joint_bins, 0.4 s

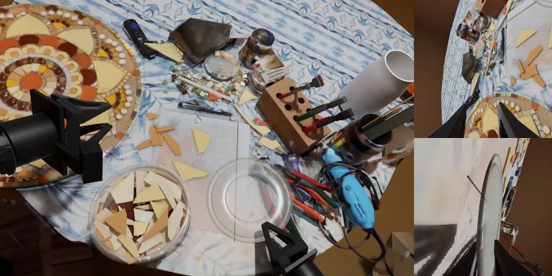R joints 27 -36 41 111 81 -32 0, 314 -94 36, 90 24 -36, 30 27 92, 16. L joints 51 69 -90 -103 -7 -19 2, 520 178 176, 41 -80 -43, -58 14 -81, 32. Camera 278 165 629, 36 -28 -89, -23 -95 20

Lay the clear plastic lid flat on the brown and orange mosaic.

131 129 126 124 129 124 92 0 128 128 128 128 128 128 128 94
